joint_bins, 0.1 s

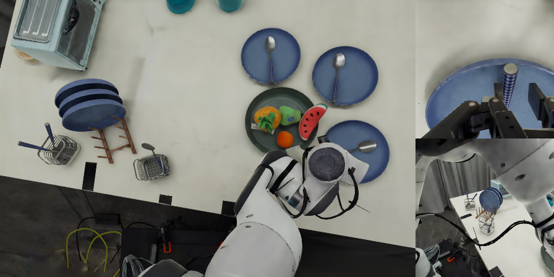R joints -26 30 -18 -118 -4 164 38, 462 -476 57, 9 -32 -94, 97 25 1, 32. Camera 421 -205 926, 13 15 -98, -2 -99 -15

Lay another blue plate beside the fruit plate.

129 116 129 121 128 124 127 114
